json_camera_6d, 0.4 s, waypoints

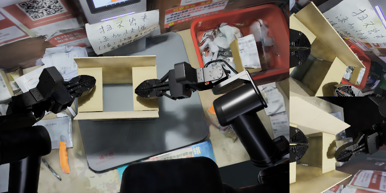R -16 -16 895, -89 15 44, -7 -98 19, 0. L -167 -45 904, 62 -33 71, 62 77 -17, 0. Camera 1181, 0 -18 -98
{"right": {"position": [-0.016, -0.016, 0.895], "rotation": [-0.456, -0.140, -0.879, -0.075, -0.978, 0.194], "gripper": 0.000}, "left": {"position": [-0.167, -0.045, 0.904], "rotation": [0.491, -0.546, -0.679, 0.615, 0.769, -0.173], "gripper": 0.000}}

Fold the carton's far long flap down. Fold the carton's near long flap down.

{"right": {"position": [-0.026, 0.044, 0.834], "rotation": [-0.456, -0.130, -0.880, -0.077, -0.980, 0.185], "gripper": 0.000}, "left": {"position": [-0.157, -0.115, 0.856], "rotation": [0.494, -0.622, -0.607, 0.716, 0.687, -0.121], "gripper": 0.000}}
